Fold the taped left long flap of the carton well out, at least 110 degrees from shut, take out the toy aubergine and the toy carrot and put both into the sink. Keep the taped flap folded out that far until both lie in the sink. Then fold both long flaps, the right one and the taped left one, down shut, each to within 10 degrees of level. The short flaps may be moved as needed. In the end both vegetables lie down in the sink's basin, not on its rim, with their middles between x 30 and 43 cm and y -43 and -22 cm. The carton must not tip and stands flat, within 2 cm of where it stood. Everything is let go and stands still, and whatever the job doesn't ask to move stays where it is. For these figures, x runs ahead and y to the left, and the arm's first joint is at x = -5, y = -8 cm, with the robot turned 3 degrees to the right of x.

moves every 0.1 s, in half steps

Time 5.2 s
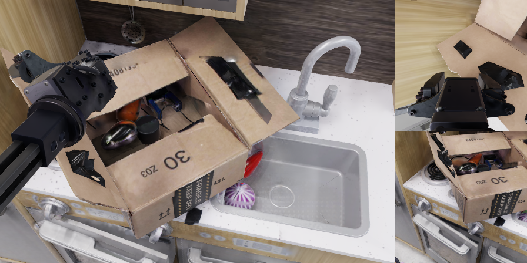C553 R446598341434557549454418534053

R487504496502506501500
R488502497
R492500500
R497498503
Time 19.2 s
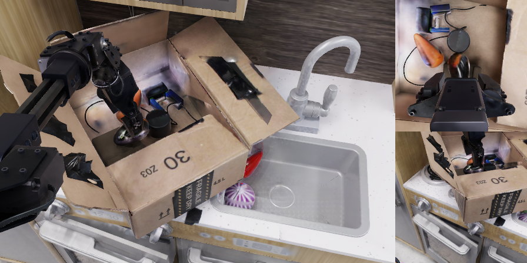C553 R471629354512599511439499579053

R506538502
R508546500
R507530498
R506524495
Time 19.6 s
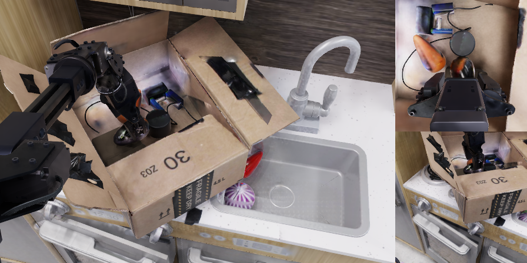C553 R471634356512598513438497579053

R503524497
R503524497
R504524493
R505524491
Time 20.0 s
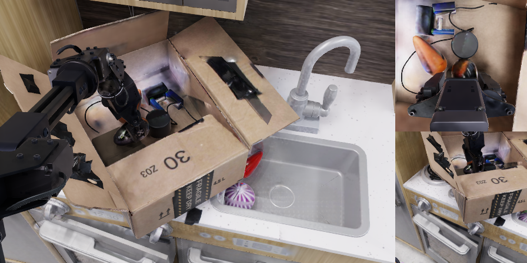C553 R471637357512598514438497578053

R504522493
R504522493
R504520493
R504514493496502499460
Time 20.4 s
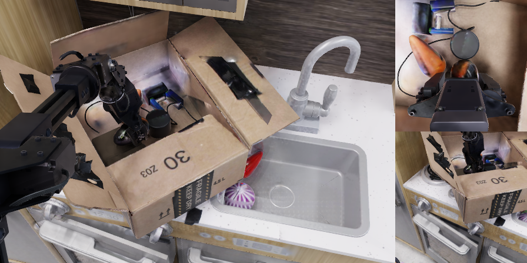C553 R471639357512598513438497579047

R504508493498502499460
R504506493498500501460
R504504493498500501462
R504504493498502501462
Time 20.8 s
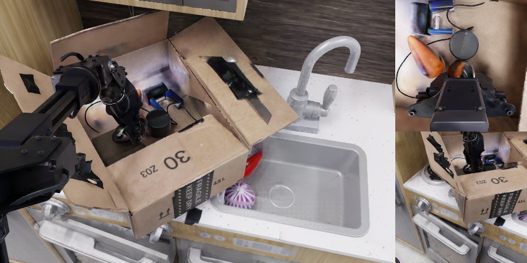C553 R471640357512598513439497579040

R502504494498502501462
R504504495
R504502495
R503502497
R503502497
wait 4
R504452501
R506404500
